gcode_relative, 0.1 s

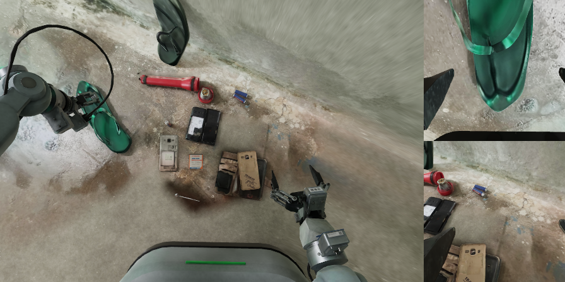R 293 -201 236, 80 12 -58, 14 -99 -2, 101. L 483 439 96, 11 7 -99, -52 85 0, 101. Camera 294 -2 908, 11 2 -99, 1 -100 -2

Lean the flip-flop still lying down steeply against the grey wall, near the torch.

T2 G91 G1 X0.1 Y-0.7 Z-8.8
